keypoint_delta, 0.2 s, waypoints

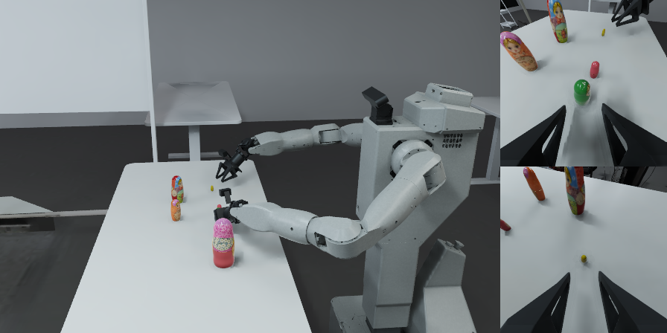R -141 857 2186, -65 61 -45, -57 0 82, 46. L -110 871 1792, -37 50 78, 90 -1 43, 58. Base. Camera 911, 0 34 94, 100 0 0

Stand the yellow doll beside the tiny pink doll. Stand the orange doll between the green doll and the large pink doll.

R501500501502499496497500503 L499480481482501498481500481 B500500500
